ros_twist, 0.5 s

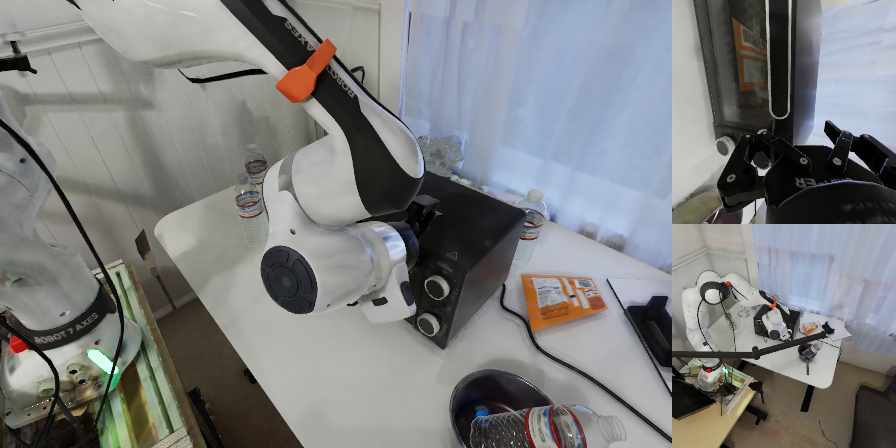R 533 -260 208, 85 24 -47, 47 6 88, 87. Camera 153 -582 632, 42 66 -62, 82 -57 -6

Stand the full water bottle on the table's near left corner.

twist: {linear: {x: -0.162, y: 0.004, z: 0.106}, angular: {x: -0.07, y: 0.12, z: 0.06}}
gripper: {position: 0.084}
